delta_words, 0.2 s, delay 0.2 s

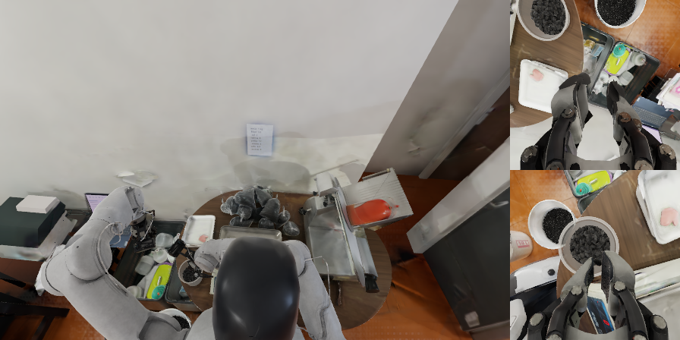R -266 1021 396, -51 83 24, 42 -1 91, 8. L -434 917 428, 10 96 -25, -92 0 -38, 18. Camera 1214, 2 72 69, 100 -2 0

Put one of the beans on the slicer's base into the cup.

R left 22 down 53 near 7 tipnear 1 close 8 L right 0 tipaway 0 open 1
